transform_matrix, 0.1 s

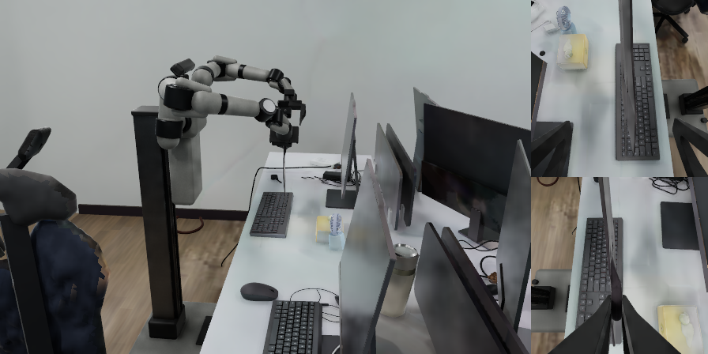R 388 -68 331, 0 71 -71, 100 0 0, 9. L 387 175 362, 1 -70 -71, -100 1 -1, 89. Camera 496 -1749 822, -10 93 -34, 99 11 0
right matrix: -0.001 1.000 0.003 0.388 0.705 -0.001 0.709 -0.068 0.709 0.003 -0.705 0.331; gripper: 0.009
left matrix: -0.012 -1.000 0.005 0.387 -0.714 0.005 -0.700 0.175 0.700 -0.012 -0.714 0.362; gripper: 0.089

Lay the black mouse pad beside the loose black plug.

right matrix: -0.002 1.000 0.002 0.388 0.705 0.000 0.709 -0.068 0.709 0.003 -0.705 0.331; gripper: 0.000
left matrix: -0.006 -1.000 0.013 0.388 -0.715 -0.005 -0.699 0.162 0.699 -0.014 -0.715 0.348; gripper: 0.090
